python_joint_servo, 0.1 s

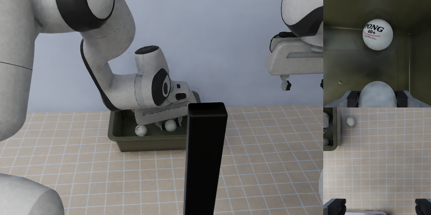R joints 0 -38 1 -160 1 120 44, 323 -296 326, -3 0 -100, 1 -100 0, 78. L joints -15 39 -15 -117 -12 160 31, 522 -7 47, -1 -25 -97, 0 -97 25, 39. Camera -244 59 706, 79 -4 -61, -5 -100 0
right.servo_j([-0.001, -0.668, 0.019, -2.785, 0.009, 2.095, 0.776])
right.gripper.move(0.078)
left.servo_j([-0.254, 0.683, -0.256, -2.038, -0.209, 2.800, 0.533])
left.gripper.move(0.039)

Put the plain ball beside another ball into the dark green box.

left.servo_j([-0.257, 0.696, -0.253, -2.034, -0.208, 2.817, 0.536])
left.gripper.move(0.051)
